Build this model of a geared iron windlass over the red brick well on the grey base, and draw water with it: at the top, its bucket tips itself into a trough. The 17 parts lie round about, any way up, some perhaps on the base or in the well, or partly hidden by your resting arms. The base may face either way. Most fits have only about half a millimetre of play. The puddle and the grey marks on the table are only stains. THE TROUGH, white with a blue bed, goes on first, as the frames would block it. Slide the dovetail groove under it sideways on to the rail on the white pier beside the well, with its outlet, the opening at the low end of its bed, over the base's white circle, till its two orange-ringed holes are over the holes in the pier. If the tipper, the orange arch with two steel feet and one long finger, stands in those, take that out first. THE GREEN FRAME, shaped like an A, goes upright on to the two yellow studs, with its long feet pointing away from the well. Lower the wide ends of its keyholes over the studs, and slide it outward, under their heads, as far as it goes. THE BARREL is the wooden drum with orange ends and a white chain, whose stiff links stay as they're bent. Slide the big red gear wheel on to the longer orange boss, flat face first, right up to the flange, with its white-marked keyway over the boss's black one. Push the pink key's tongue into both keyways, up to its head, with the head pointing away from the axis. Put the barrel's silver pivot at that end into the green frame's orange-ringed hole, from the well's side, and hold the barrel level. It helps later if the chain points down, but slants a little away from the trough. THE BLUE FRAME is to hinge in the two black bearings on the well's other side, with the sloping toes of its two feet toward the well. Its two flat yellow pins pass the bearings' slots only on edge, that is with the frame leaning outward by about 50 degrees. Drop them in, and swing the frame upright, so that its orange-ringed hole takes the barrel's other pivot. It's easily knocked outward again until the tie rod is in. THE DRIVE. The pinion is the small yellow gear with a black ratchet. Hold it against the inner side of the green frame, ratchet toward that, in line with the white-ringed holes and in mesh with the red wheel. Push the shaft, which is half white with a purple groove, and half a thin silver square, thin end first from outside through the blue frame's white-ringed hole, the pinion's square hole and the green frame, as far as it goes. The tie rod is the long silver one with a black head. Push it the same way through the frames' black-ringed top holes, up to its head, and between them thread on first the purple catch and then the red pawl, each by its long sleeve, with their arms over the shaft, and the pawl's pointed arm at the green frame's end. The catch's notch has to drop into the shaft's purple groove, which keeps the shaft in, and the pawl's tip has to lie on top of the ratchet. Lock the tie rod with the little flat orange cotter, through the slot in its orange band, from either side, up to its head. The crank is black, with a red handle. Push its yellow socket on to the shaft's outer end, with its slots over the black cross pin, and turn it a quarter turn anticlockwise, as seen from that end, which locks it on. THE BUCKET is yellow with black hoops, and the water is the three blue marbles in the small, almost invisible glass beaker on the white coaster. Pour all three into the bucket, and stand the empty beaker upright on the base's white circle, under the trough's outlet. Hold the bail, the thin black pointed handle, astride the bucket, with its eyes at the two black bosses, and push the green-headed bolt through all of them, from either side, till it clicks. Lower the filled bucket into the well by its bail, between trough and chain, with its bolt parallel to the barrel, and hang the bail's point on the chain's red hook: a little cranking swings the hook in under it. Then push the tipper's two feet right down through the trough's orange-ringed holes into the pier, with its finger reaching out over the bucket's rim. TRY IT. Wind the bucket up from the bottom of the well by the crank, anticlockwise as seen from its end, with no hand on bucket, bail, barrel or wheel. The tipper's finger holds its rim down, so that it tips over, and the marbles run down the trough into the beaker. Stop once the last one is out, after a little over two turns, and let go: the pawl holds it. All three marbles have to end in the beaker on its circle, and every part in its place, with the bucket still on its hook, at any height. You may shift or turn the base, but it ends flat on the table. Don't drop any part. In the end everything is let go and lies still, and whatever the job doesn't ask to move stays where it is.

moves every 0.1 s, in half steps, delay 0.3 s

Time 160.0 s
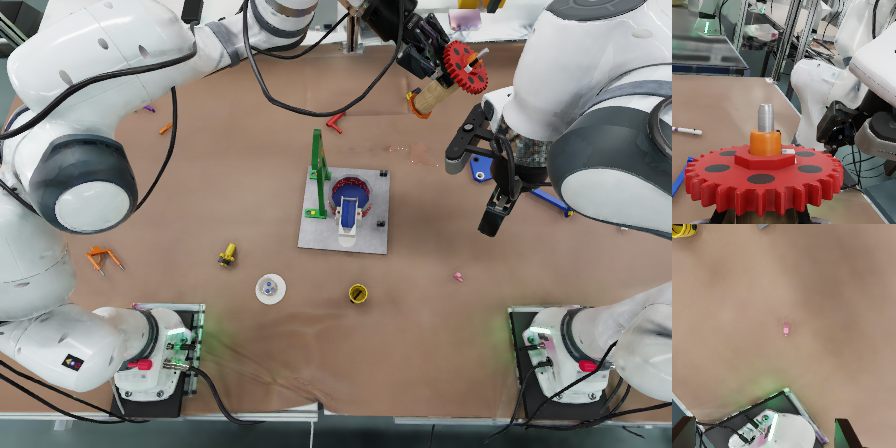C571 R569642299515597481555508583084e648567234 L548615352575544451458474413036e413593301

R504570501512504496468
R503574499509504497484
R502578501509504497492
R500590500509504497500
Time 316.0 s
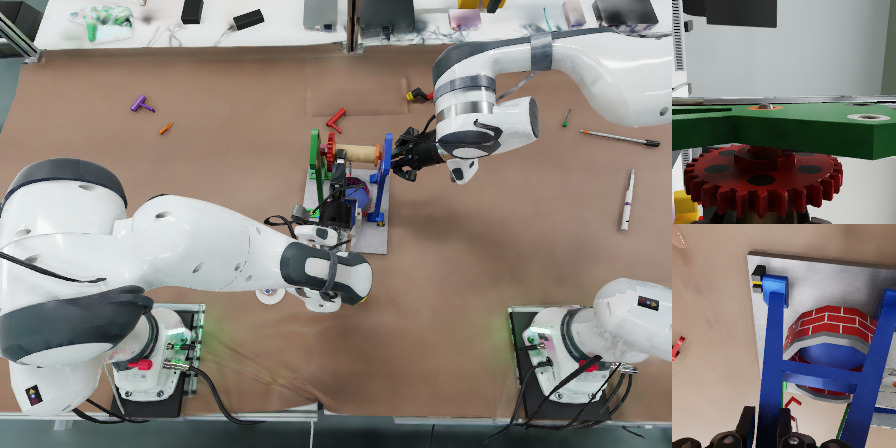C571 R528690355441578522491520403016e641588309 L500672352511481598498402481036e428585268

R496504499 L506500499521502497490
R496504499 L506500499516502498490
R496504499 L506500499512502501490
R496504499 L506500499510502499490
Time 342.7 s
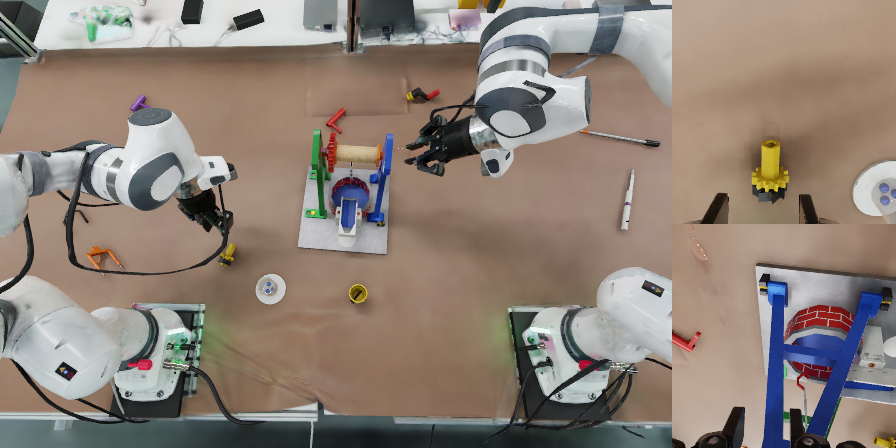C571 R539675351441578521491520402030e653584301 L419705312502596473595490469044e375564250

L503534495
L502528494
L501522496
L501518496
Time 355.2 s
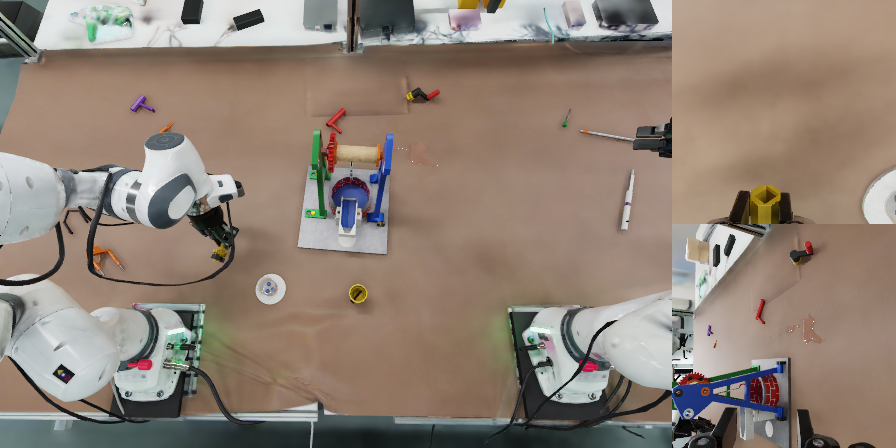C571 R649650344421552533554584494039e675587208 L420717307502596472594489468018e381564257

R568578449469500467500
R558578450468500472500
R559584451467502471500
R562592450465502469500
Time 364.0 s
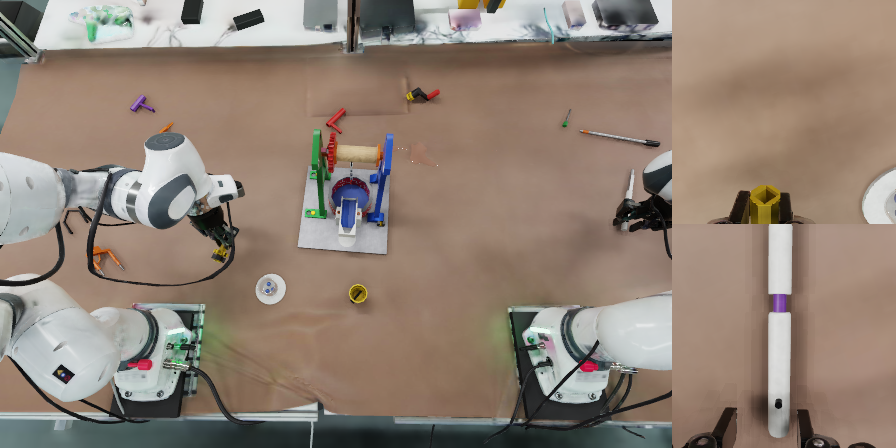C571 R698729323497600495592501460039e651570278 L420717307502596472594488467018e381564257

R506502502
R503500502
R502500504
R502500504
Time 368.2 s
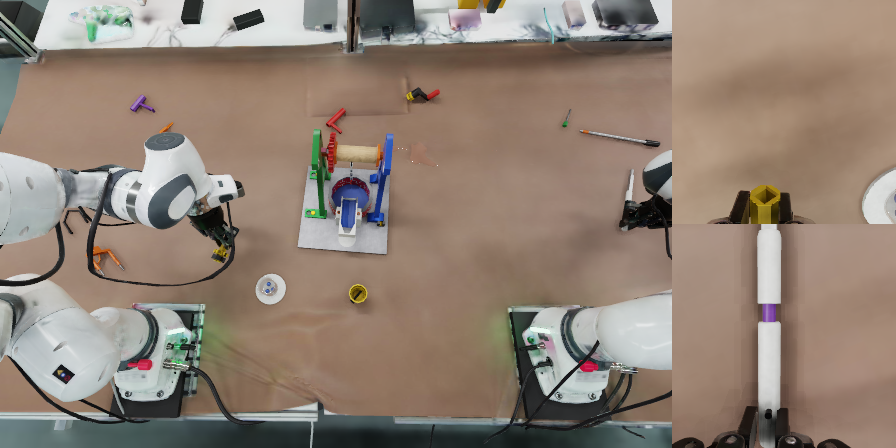C571 R700729324498600496592500461013e651571280 L420717307502596472594488467018e381564257

R498480499 L513476502505506503490
R498458499 L527452503508512506490
R481434499500494500490 L552420508518524512490
R458414505504488501490 L570394513525532517490
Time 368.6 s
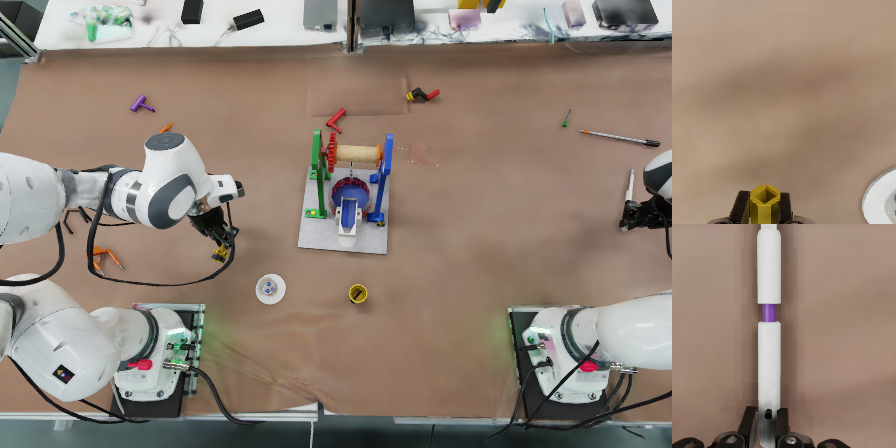C571 R700729324498600496592500461013e651571279 L420717307502596472594488467018e381564257

R420394516511474502490 L584382515532536521490
R390384518514462504490 L585380516533538522490
R372388515517454507490 L582388518534538525490
R367394512517450507490 L578396523534538525490
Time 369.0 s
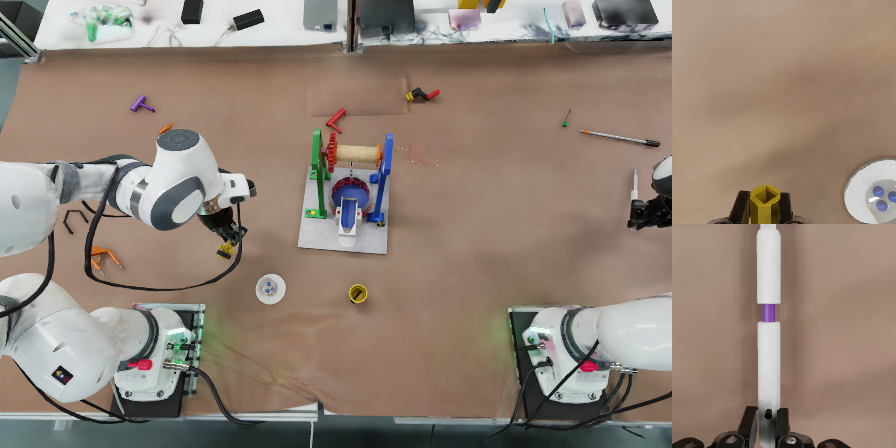C571 R702723323501600490594496466013e652569271 L428709308496598480589494456018e379564251

R372404508517450504490 L578402528534538525490
R378412503513448502490 L579406529534538525490
R389426500512450501490 L576412530532536524490
R396434500512450501490 L574418530531532526490
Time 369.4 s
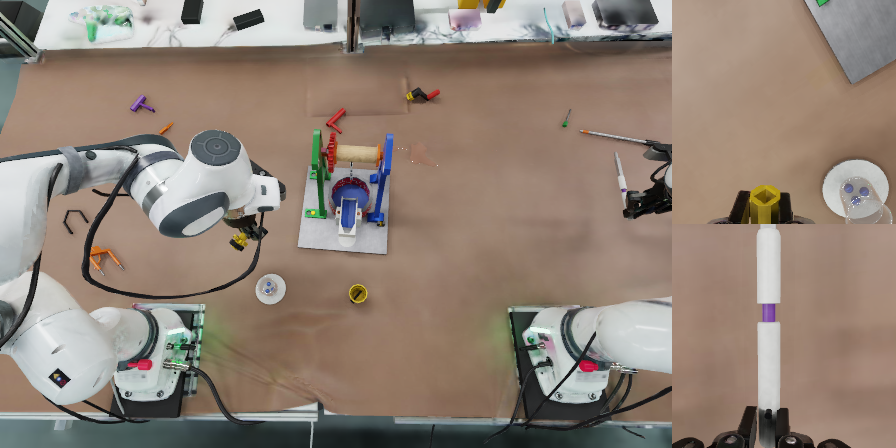C571 R687709325501600492599499489013e653566247 L442693309485599498578510438018e377564243

R414450503512458501490 L560436528526524522490
R417454502510458499490 L561442531524524521490
R414454503510456499490 L566446535524524521490
R422460501510462499490 L560452533523522520490
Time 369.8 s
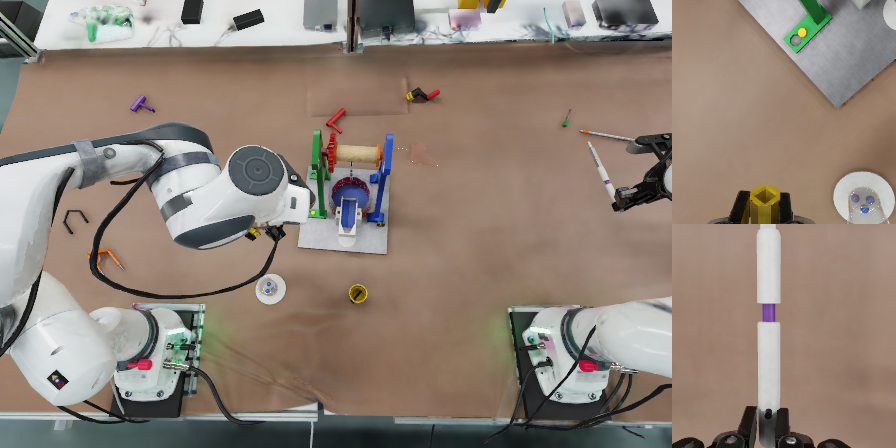C571 R672698326501600495599500513013e653569230 L454680311478596517562527427018e378564242

R417458502510460499490 L567448533525522519490
R411456500510458499490 L571446533527524521490
R418460500510462499490 L564452531525520517490
R411458500511460502490 L570450532527522518490
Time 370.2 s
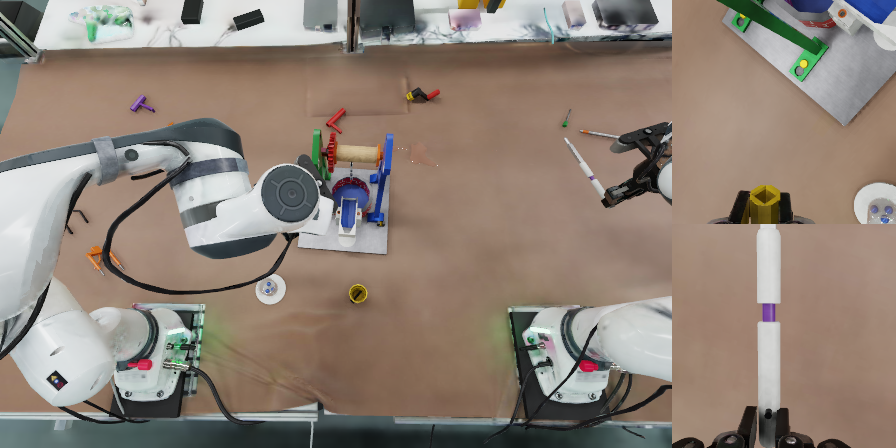C571 R663693327502600497595499532013e654571223 L463673314475592531549539422018e382564243

R406458500509458504490 L574446537528524519490
R415464498508464506490 L563454535525520517490
R409462499508462506490 L569456534523520516490
R406460500508460506490 L571456538526522515490
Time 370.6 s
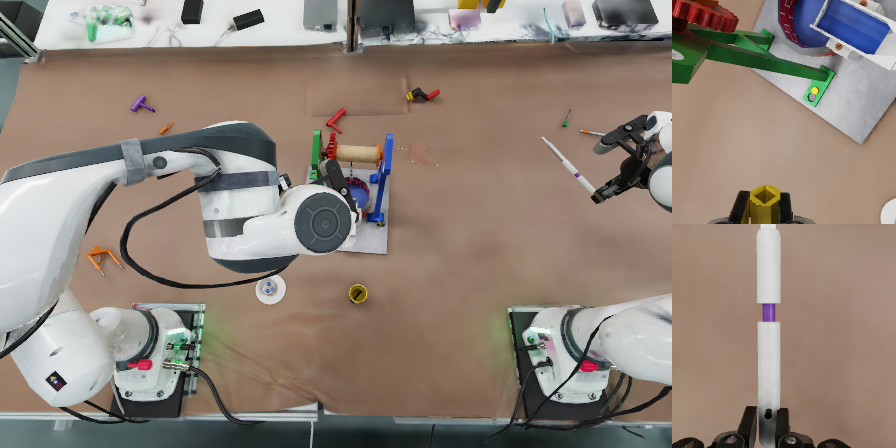C571 R653687328505600499587496550013e657574219 L472666316474586544535551421018e386564245

R416462499507464504490 L562460537523518513490
R412458501508462503490 L560464536522518514490
R408454504508460503490 L558466536522518514490
R416458504507464504490 L552470534520516513490
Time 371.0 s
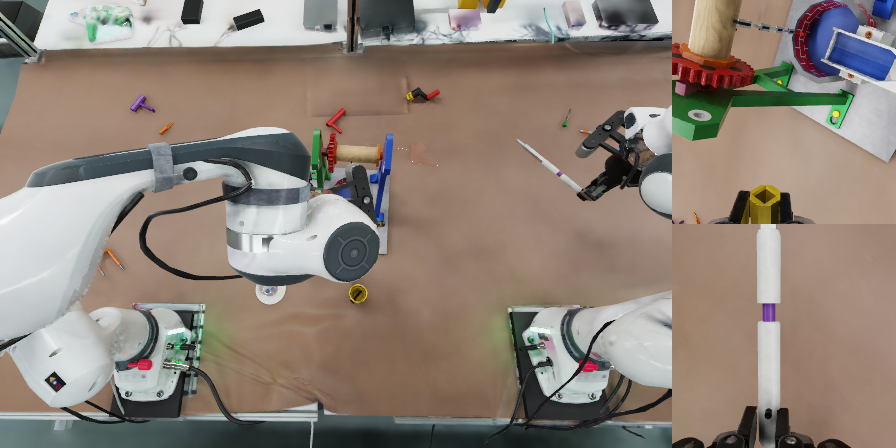C571 R641683328505600501575496566013e661576217 L481661319476579556521561423018e390565248

R411458503505464503490 L550474533518514512490
R408456501505462503490 L549474535517514511490
R415460501505464503490e540506522 L543476533515512510490
R410460502505464503490 L542480535515512510490
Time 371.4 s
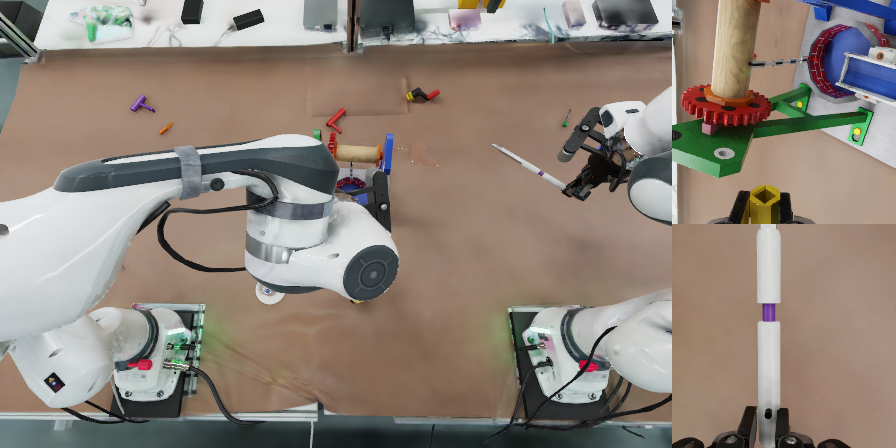C571 R630679329505600503562494578013e665576218 L487657322478573564511567427018e394565251

R406460504504462505490 L540484537516512508490
R408462504502464504490 L539486536516510508490
R405464506502464501490 L538496537514510507490
R402466509502466501490 L535502541514508507490
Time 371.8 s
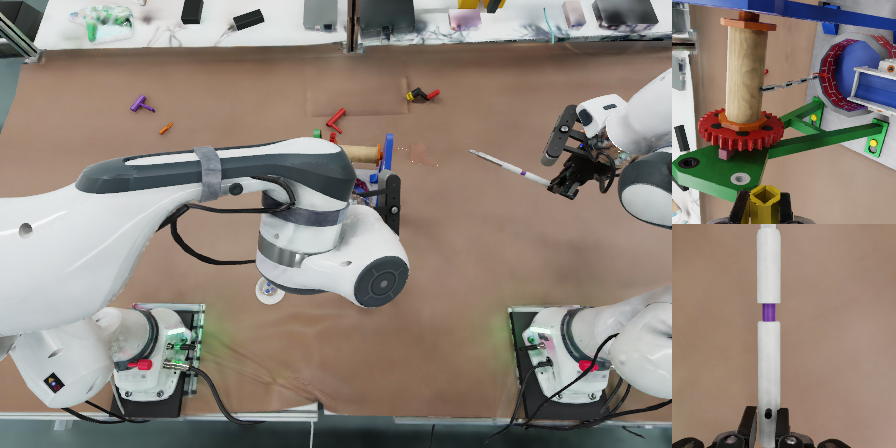C571 R619674329504600506546493588013e668576221 L492656324480569569504571430018e397566253

R401470511501466498490 L534506542513506506490
R398470511501468498490 L532512543509504504490
R402474514501470498490 L526512544509502501490
R417478512500476500490 L523508542507500500490
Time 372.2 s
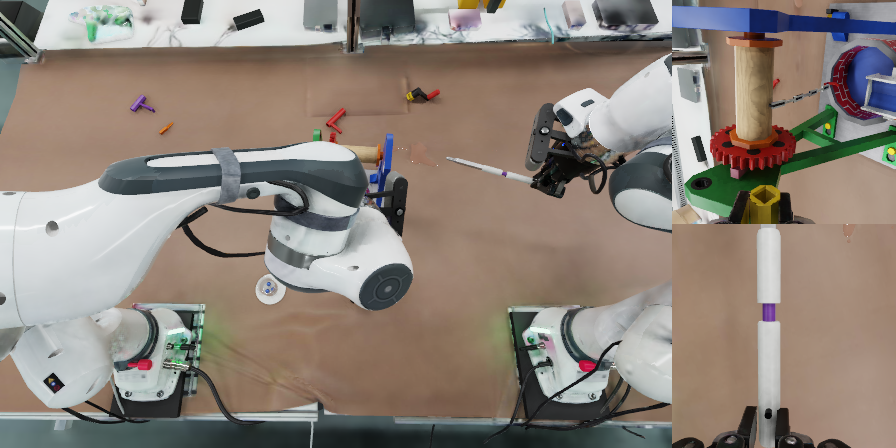C571 R606668329501600508529492595013e670575226 L495657327482565573497574433018e399567255

R427482512500480500490 L520506545508500498490
R437484511500486500490 L522506546507500497490
R446486509499488502490 L520504545508500496490
R450490507499492502490 L519500539508498496490
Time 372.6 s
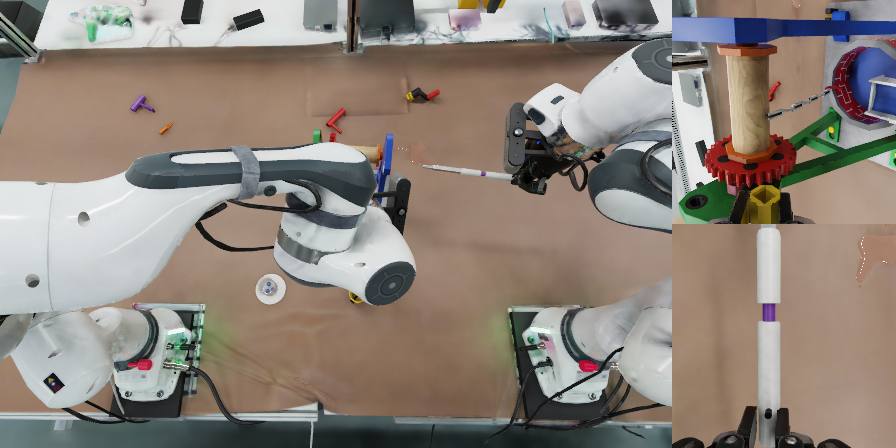C571 R595665330501600509516491598013e668572232 L497660330481564574494575434018e402568258

R455494506 L518496534508498496490
R459496507 L517492528508498496490
R467496507 L517490526508498496490
R468496505 L517490526508498496490
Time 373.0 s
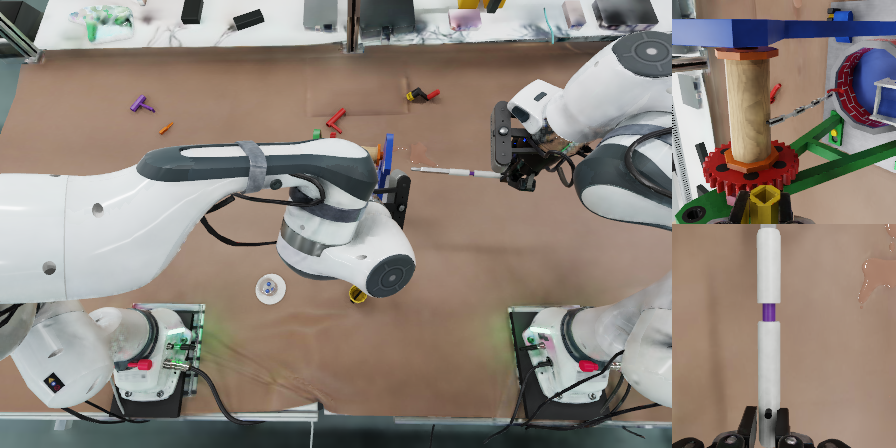C571 R588663331501600509509491599013e664570237 L497662333481564574494575434018e403569260

R467496507 L517490526508498496490
R463496504 L517492526508498496490
R462496506 L514492526508498496490
R468496505 L514492526508498496490
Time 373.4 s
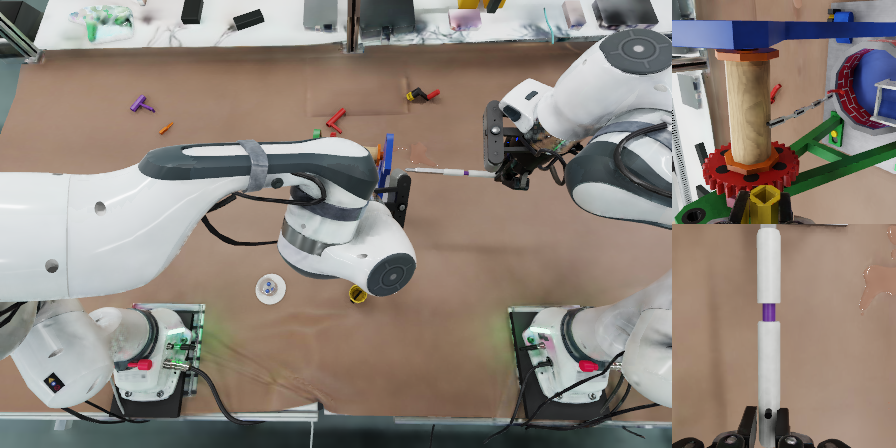C571 R585663331502600508508492599013e662569239 L497662333481564574494575434018e404569260

R472498505 L514492526508498496490
R478498504 L515492524508500496490
R479498503 L514492526508500496490
R479496503 L514494522507500497490
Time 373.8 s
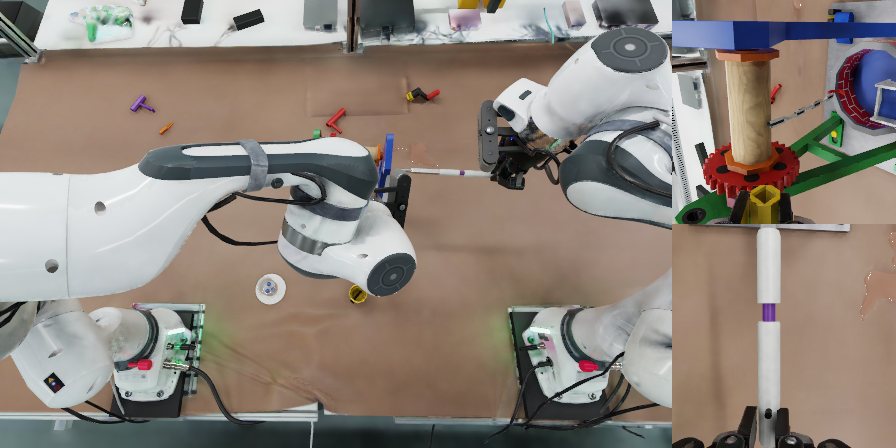C571 R583663332502600508507492599013e661569240 L497662333481564574494575434018e404569260

R479496503 L512494518
R479496503 L513494516
R479496503 L512496515
R479496503 L512494515
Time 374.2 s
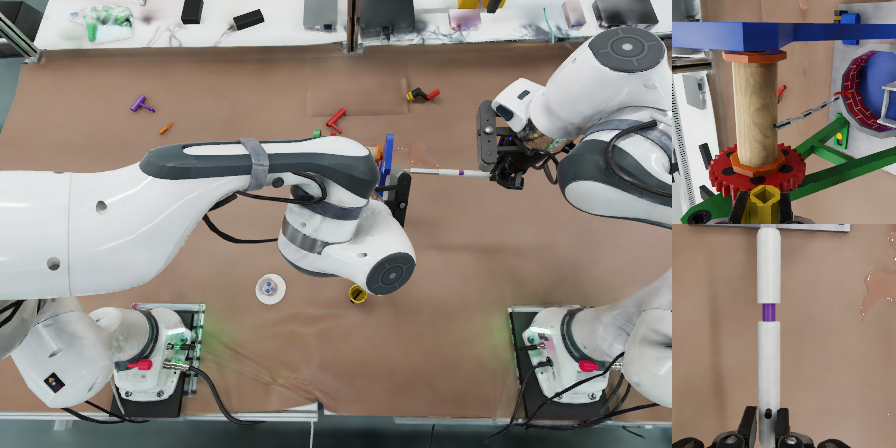C571 R583663332502600508507492599013e661569240 L498661334482563575494576435018e404569260

R481498504 L512494515
R487500506 L512494515
R494502506 L512494515
R497502505 L512494515
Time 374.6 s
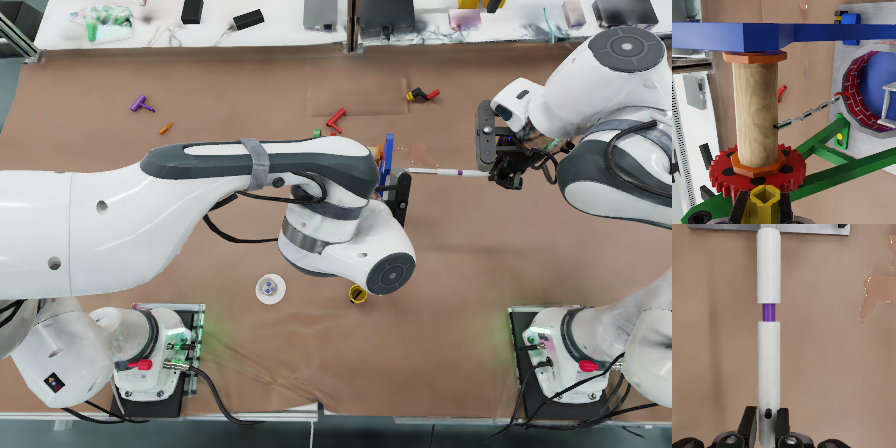C571 R581663331502600508507492599013e661569241 L498661334482563575494576435018e404569260

R499502504 L510496514
R499502504 L508496513
R499502504 L506496513
R499502504 L503498509
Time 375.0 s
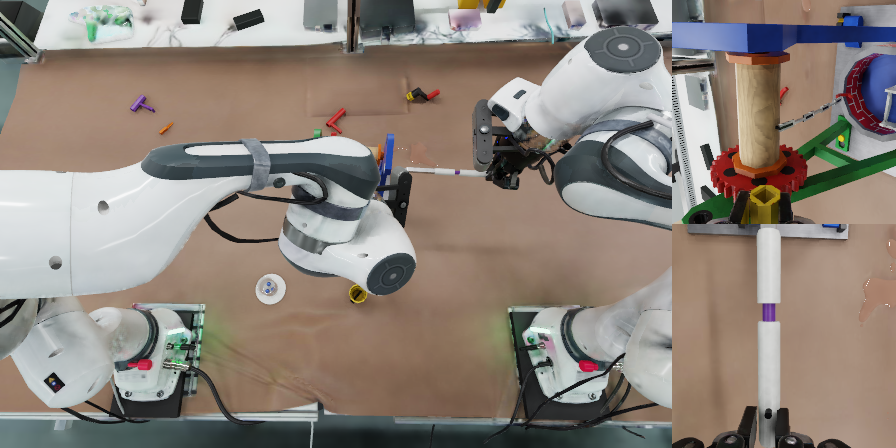C571 R580663331501600508508491599013e660568241 L498661334482563576495576436018e404569260

R499502504
L497502491
L496500488
L494498487
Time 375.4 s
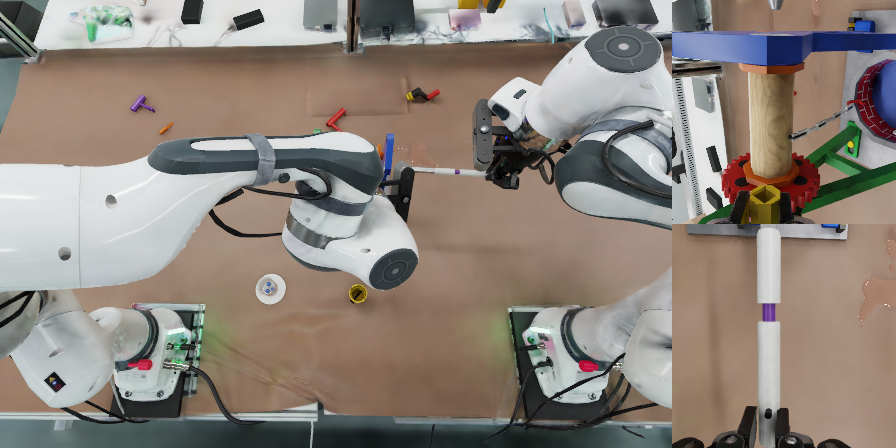C571 R580663332501600509508491599013e660568241 L500661338483562577496577437018e405570262

L494498487
L494498487
L493500486
L493500486
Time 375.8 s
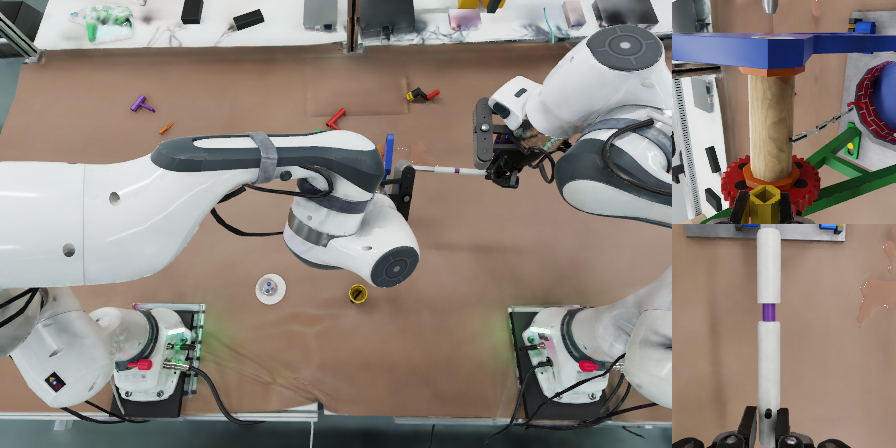C571 R580663332500600509509491599013e661568242 L500661338483562577496577437018e406570262

L492500487
L491500489
L491500489
L491500489
L491500492
L491500492
L492500494
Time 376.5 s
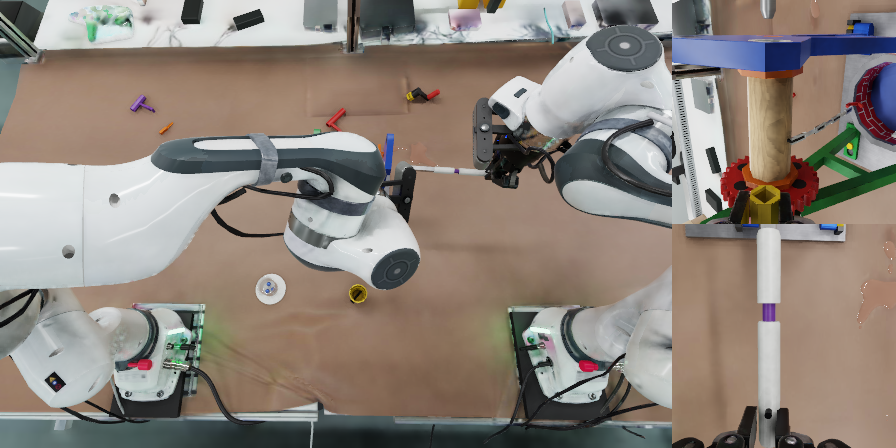C571 R580663332500600509509491599013e661568242 L500661337483562577495577437018e406570262

L493498496
L493498496
L493496496
L493496496
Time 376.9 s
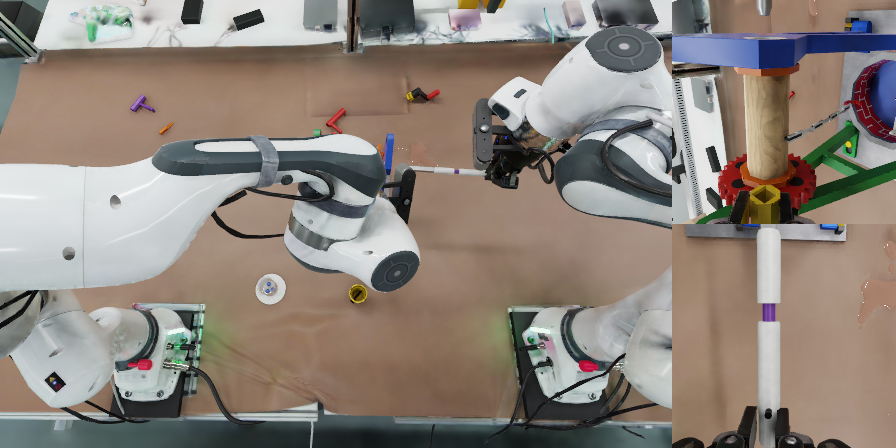C571 R580663332500600508509492599013e661568242 L500661337483562577495577437018e406570262

L493496496
L493496496
L493496496
L493496496
L493498496
L495498497
L498500496
L498500496
L498502496
L498502496
L499502497
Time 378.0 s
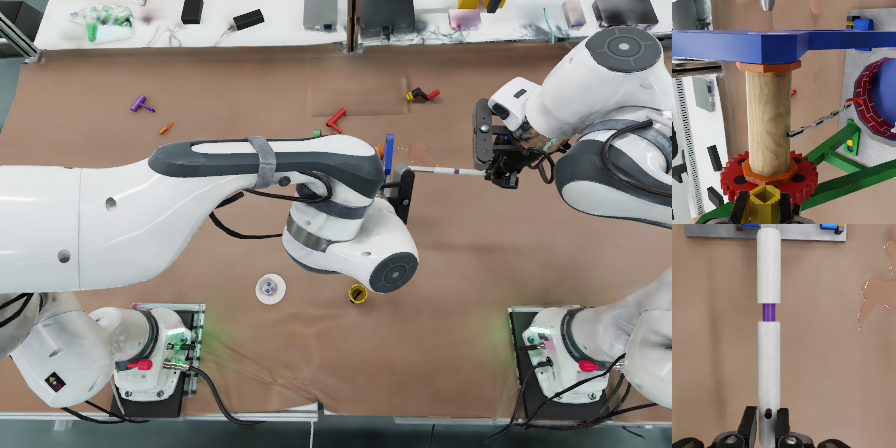C571 R580663332500600508509492599013e661568242 L499661336483561577495578437018e405570261

hold
R497498501 L499508502494498498490
R496498499 L499512509491498499490
R493498500 L499514512488500499490
R490498501 L502516516488500499490
R488498499 L506514516491502499490
R486500500498500499490 L506514516493502500490
R486500500 L507514514493502500490
R483500501 L507516514493502500490
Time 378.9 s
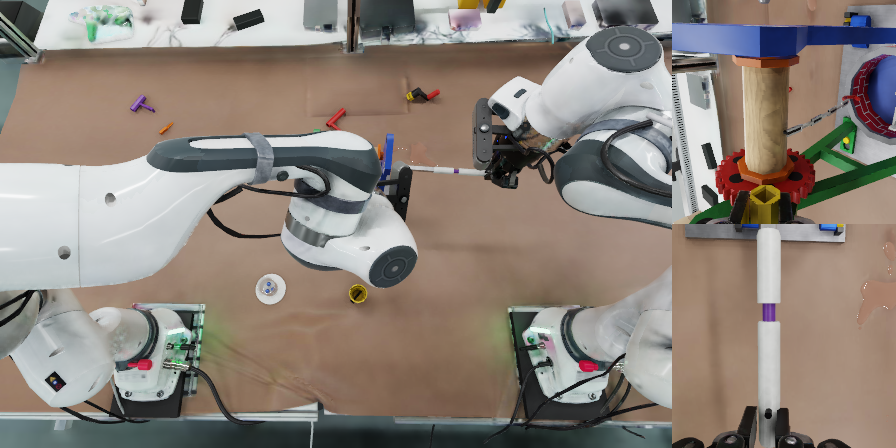C571 R580663332500600509509491599013e661568242 L498662337482563576496576436018e405569262

R482500502496502499490 L507516514493504500490
R479500503 L509518516493504500490
R479500503 L507518514493504500490
R476500503 L507516512494502501490
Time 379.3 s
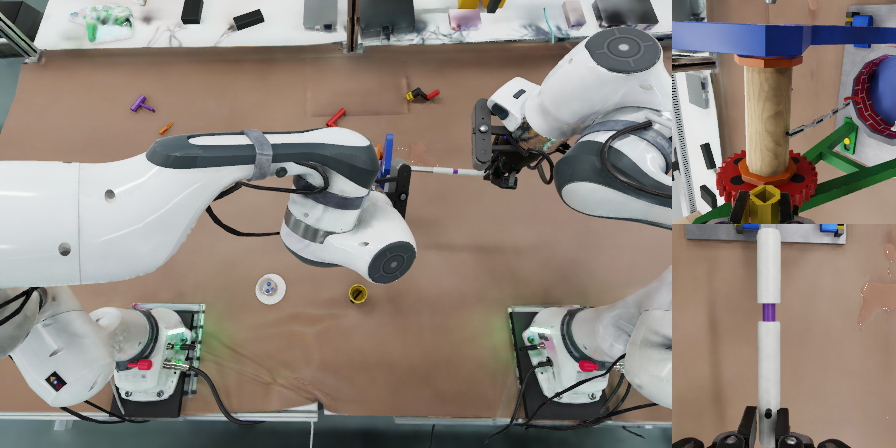C571 R579663332500600509509491599013e661568242 L498662338482563575497576435018e405569262

R476498503 L508516510493502503490
R473498504 L508516510493502503490
R473498504494500501490 L508516510493502503490
R472498503493500500490 L509516508494502501490
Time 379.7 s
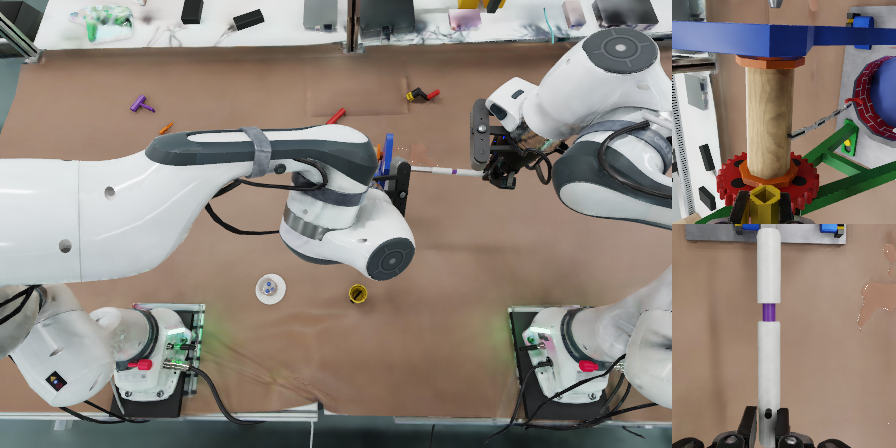C571 R579663332500600509509491599013e660568242 L498662339482564575497576435018e405569262

R472500503493500500490 L509516508494502501490
R473500501492500502490 L509516508494502501490
R476500501492502502490 L510514507
R478500500493502500490 L510512507
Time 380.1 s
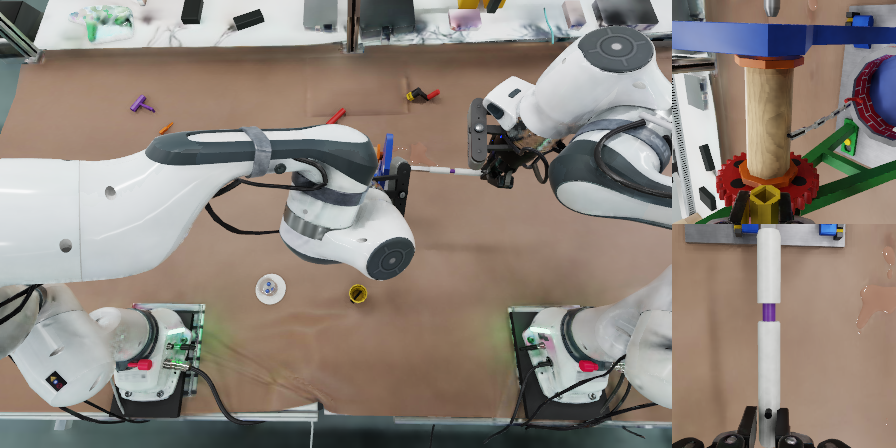C571 R578663332500600509509491599013e659568243 L498662339482564575496576435018e405570262

R479498498494500501490 L510512507
R481498499494500501490 L510512507
R482498498494500501490 L508510506
R482498498494500501490 L507506504
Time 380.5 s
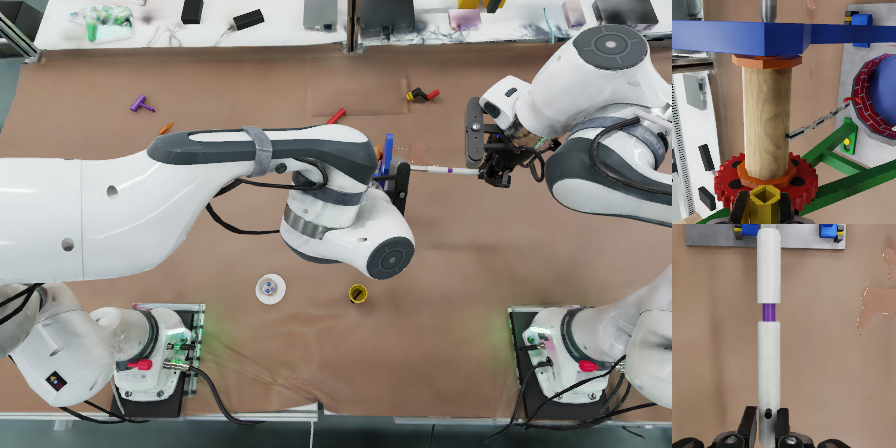C571 R577663333500600508509492599013e658568244 L498663339482564575496576435018e405570263

R482498498494500501490 L506502502
R482498498494500501490 L504500501
R482498498494500501490 L506500499
R484498499 L503498499
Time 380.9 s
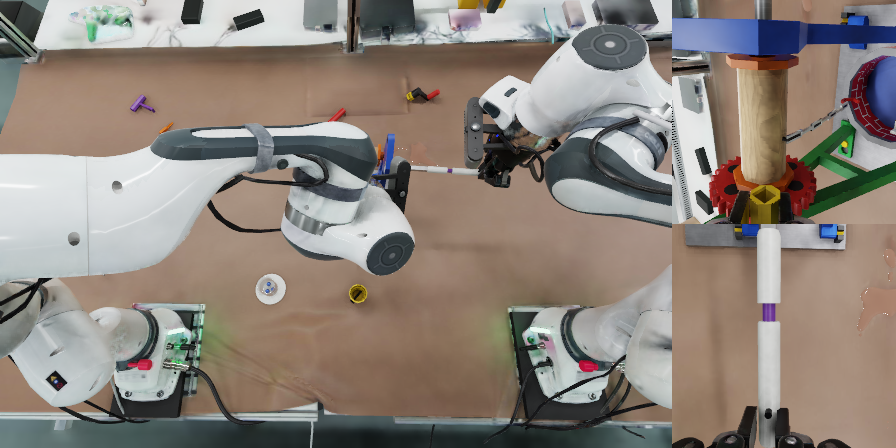C571 R577663333500600508509492599013e658567244 L498664340482565574495575434018e405570263

R490500501 L503498499
R496500499
hold
hold
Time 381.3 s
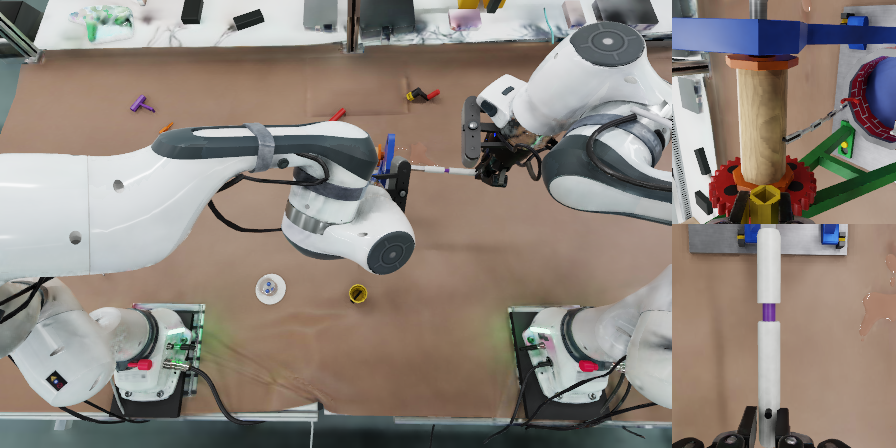C571 R575663332499600507509493599013e658567245 L499664340482565574495575433018e406570263

R502498497
R503498495
R503498495
R503498495
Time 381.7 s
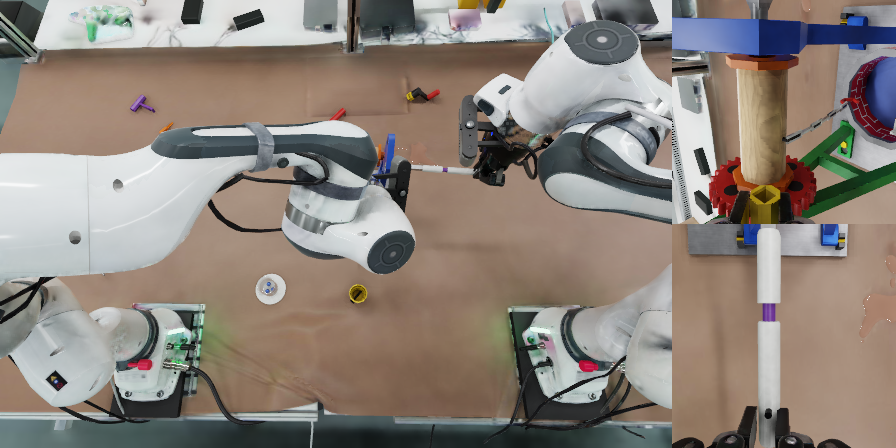C571 R574663333500600507509493599013e656567246 L499664340482565574495574433018e406570263

R503498495
R503498495
R503498495
R504498498
R493500500
R484500502
R474500502
R471502504
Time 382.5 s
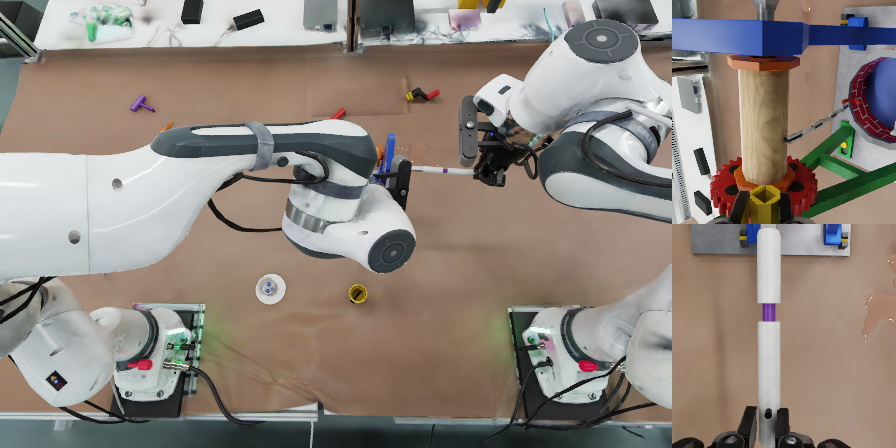C571 R574663332500600506509494599013e656567246 L499664340482565574495574433018e406570263

R467504507
R464504507
R462502506
R461502505
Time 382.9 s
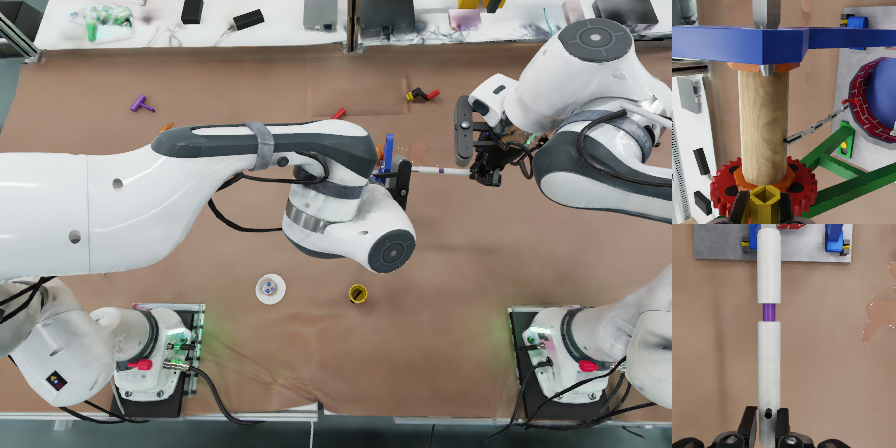C571 R571663332500600506508494600013e655567247 L499664340482565574495574433018e406570264

R461502505
R462504503
R464504503
R466504504
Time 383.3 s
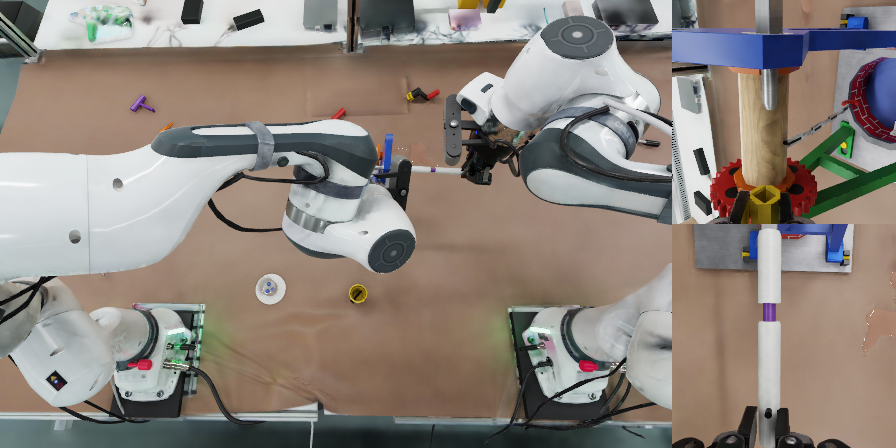C571 R567663333500600505507495600013e651566249 L499664340482565574495574433018e406570264

R472504503
R476504503
R479504503
R479504503
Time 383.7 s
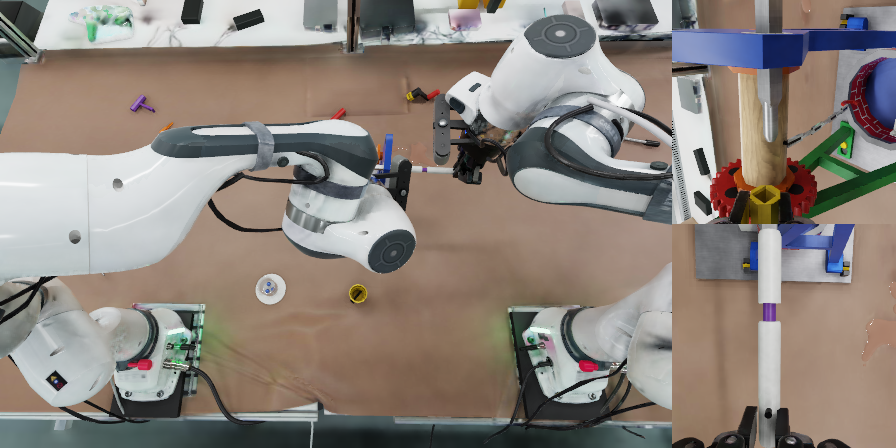C571 R563662333500600505507495600013e648565251 L499664340482565574495574433018e406570264

R479504503
R479504503
R479504503
R479504503
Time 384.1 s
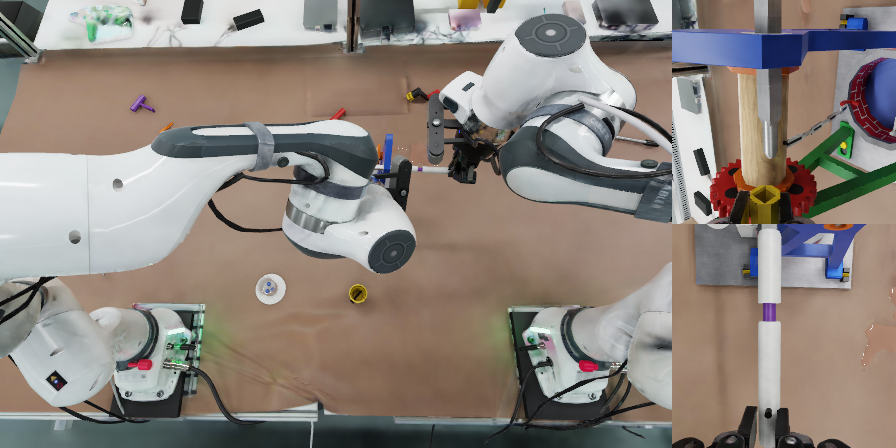C571 R560662334500600505507495600013e646565252 L499664340483565574495574433018e406570264

R483504503
R487504501
R492504502
R493504500
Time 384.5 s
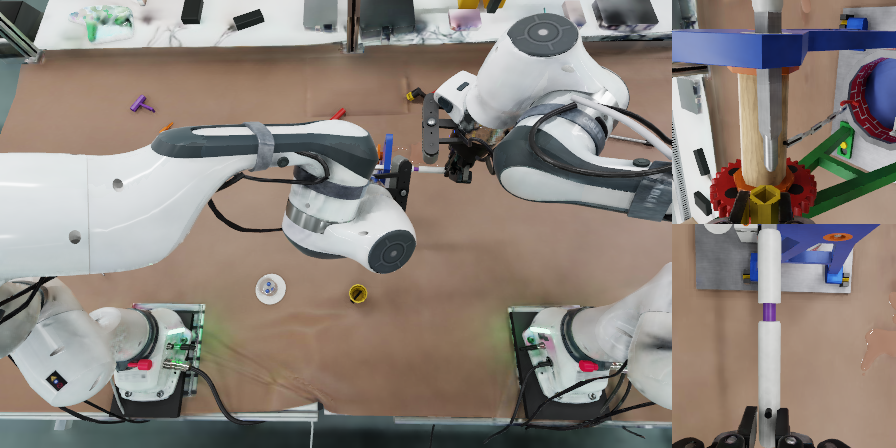C571 R558662334500600505507495600013e645565253 L499664340483565574495574433018e406570264

R494504501
R494504501
R494504501
R494504501
R494504501
R494504501
R496504502
R496504502
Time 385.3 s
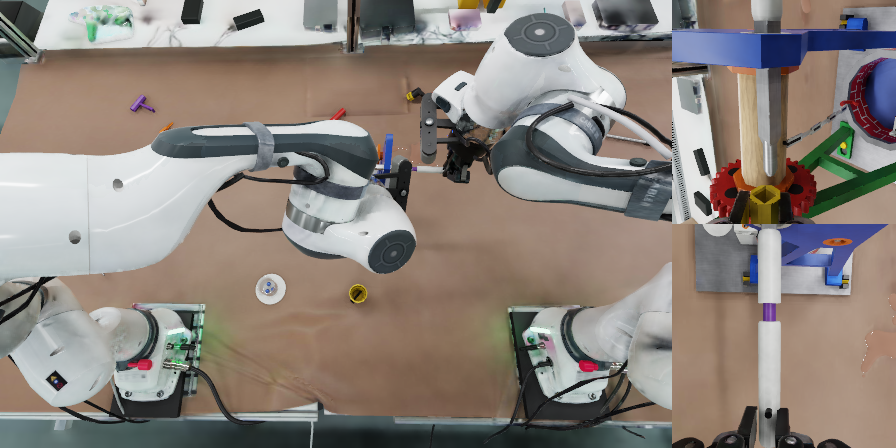C571 R558662334500600505507495600013e644565253 L499664340483565574495574433018e406570264

R498504503
hold
hold
hold
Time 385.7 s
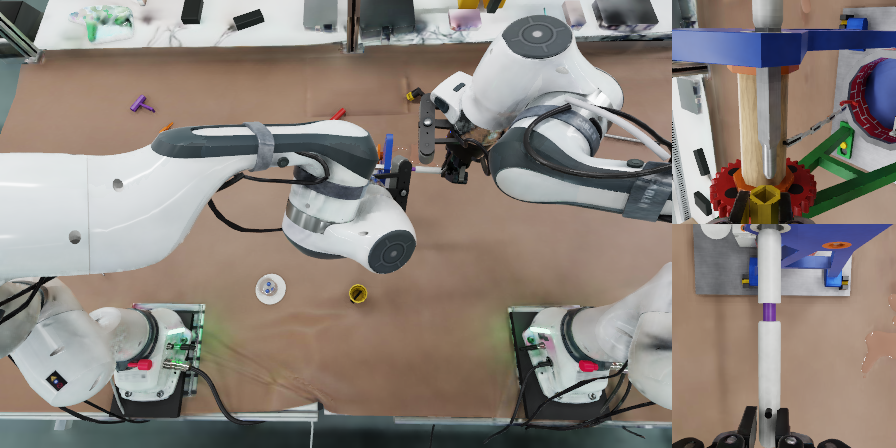C571 R557663334500600505509495599013e644565254 L499664340483565574495574433018e406570264

hold
R502500501 L500502500
R500500500
R499500502499502502490
R496500502
R494500501
R493498503
R493498503
R491498503
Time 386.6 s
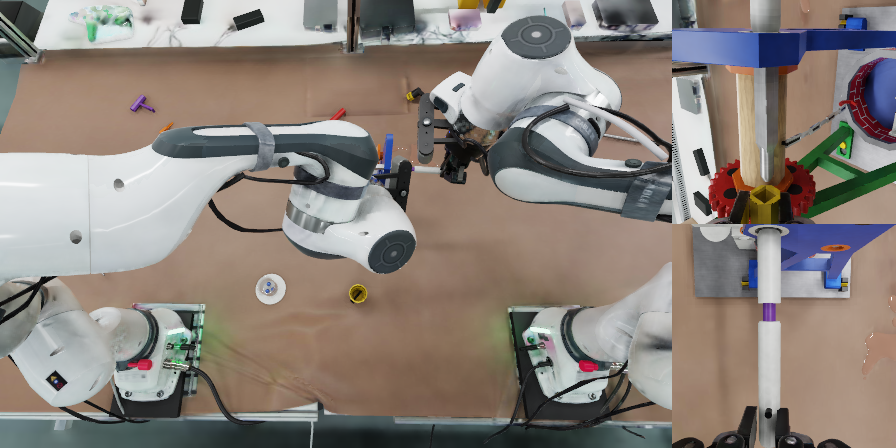C571 R556663334500600505509495599013e644565254 L499664340482565574495574433018e406570264

R488498504
R488498504
R486498503
R485498504
R483498503
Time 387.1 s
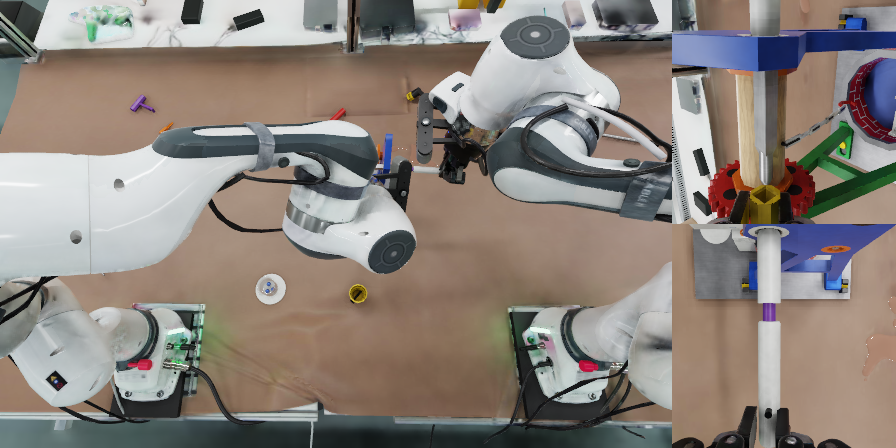C571 R556663334499600505509495599014e644565254 L499664340482565574495574433018e406570264

R483498503
R481498504
R479498503
R478498504
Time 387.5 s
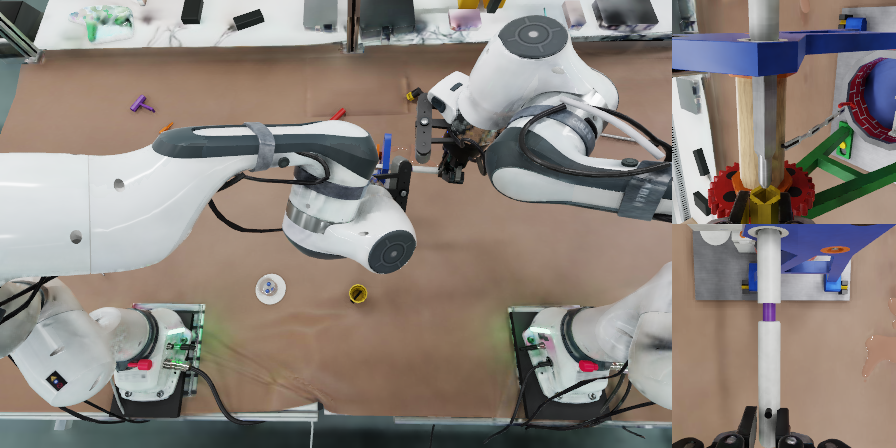C571 R555663334499600505509495599014e643565254 L499664340482565574495574433018e406570264

R479500506
R482498505
R483498503
R483498503
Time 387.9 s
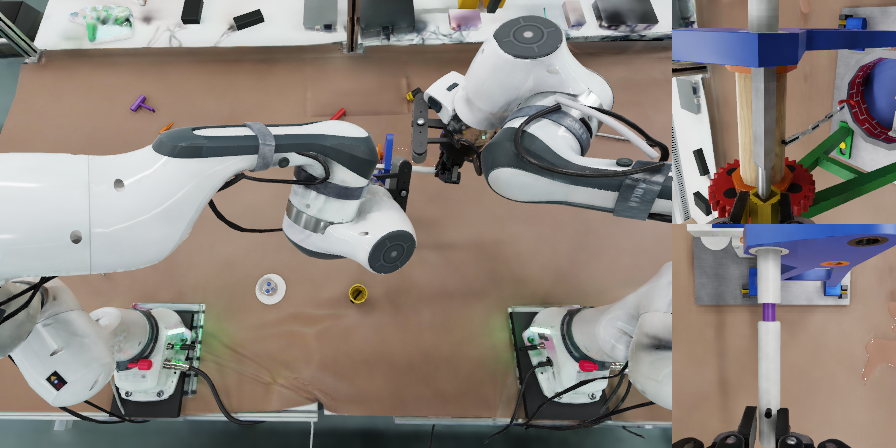C571 R553663334499600505509495599014e642565255 L499664340482565574495574433018e406570264

R482498505
R483498503
R485498504
R486500503
